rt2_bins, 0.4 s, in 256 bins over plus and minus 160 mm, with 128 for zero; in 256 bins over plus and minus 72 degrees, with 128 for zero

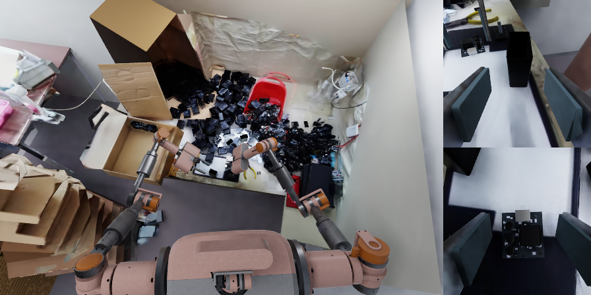R 510 -31 28, 7 49 -87, 99 -14 0, 53. L 488 96 54, -39 -77 -50, -89 45 0, 44. Camera 36 16 1283, 42 -1 -91, -5 -100 -1

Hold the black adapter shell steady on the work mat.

0 127 115 125 127 127 131 81 118 112 111 129 129 128 114
